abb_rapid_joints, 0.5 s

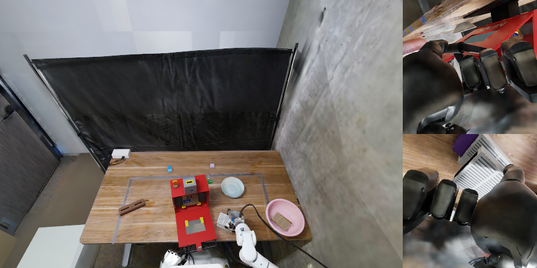R joints -80 -55 -16 -149 -58 -55 41, 377 -210 85, 9 30 -95, -91 40 4, 64, tips -3 -121 247, -4 -201 248, 13 -140 144, 30 -147 140, 45 -146 122. L joints 110 21 6 -110 92 -21 55, 223 47 71, 53 -66 -53, 72 3 69, 13, tips -36 147 235, -37 168 234, -17 145 148, 0 151 137, 18 158 128. Camera -85 -9 1340, 71 -4 -71, -5 -100 1
T_ROB_R: MoveAbsJ [-80.4,-54.8,-16.1,-149.1,-58.4,-54.8,41.3], vmax, fine, tool0;
T_ROB_R: g_MoveTo 64.3;
T_ROB_R: Set_thumb [-3.2,-121.3,247.0];
T_ROB_R: Set_index [-4.0,-201.0,247.8];
T_ROB_R: Set_middle [12.8,-139.7,144.1];
T_ROB_R: Set_ring [29.6,-147.0,139.6];
T_ROB_R: Set_little [45.1,-146.1,122.3];
T_ROB_L: MoveAbsJ [109.8,21.2,6.1,-110.1,91.9,-20.5,54.9], vmax, fine, tool0;
T_ROB_L: g_MoveTo 12.9;
T_ROB_L: Set_thumb [-36.1,146.9,234.8];
T_ROB_L: Set_index [-36.9,168.2,234.3];
T_ROB_L: Set_middle [-16.7,144.8,148.4];
T_ROB_L: Set_ring [-0.1,151.2,137.4];
T_ROB_L: Set_little [18.2,158.0,127.9];

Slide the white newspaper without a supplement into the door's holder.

T_ROB_R: MoveAbsJ [-95.3,-54.2,5.9,-154.7,-39.8,-34.9,32.7], vmax, fine, tool0;
T_ROB_R: g_MoveTo 21.2;
T_ROB_R: Set_thumb [-3.4,-120.7,247.1];
T_ROB_R: Set_index [-3.8,-200.5,247.8];
T_ROB_L: MoveAbsJ [109.7,21.0,6.0,-110.2,91.8,-20.3,55.0], vmax, fine, tool0;
T_ROB_L: g_MoveTo 0.0;
T_ROB_L: Set_thumb [-36.1,146.6,234.9];
T_ROB_L: Set_index [-36.9,168.3,234.4];
T_ROB_L: Set_ring [-0.1,151.2,137.5];
T_ROB_L: Set_little [18.1,158.1,127.8];
